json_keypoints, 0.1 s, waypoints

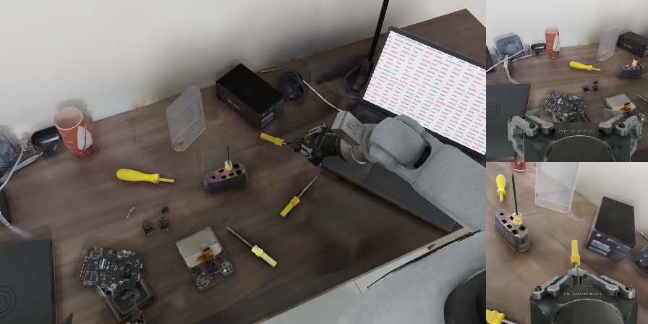R 530 -118 44, 65 37 -66, 63 -75 20, 3. L 296 353 171, 78 -19 -60, -24 -97 0, 102. Camera 5 233 971, 48 -22 -85, -41 -91 0
{"right": {"points": [451.2, -162.1, 123.2, 522.5, -109.2, 41.6, 536.9, -126.4, 46.3]}, "left": {"points": [202.2, 376.3, 242.1, 281.1, 293.9, 170.7, 310.3, 412.1, 170.4]}}

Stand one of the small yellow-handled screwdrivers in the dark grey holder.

{"right": {"points": [449.8, -153.3, 158.5, 522.6, -107.1, 74.4, 536.9, -117.9, 83.2]}}
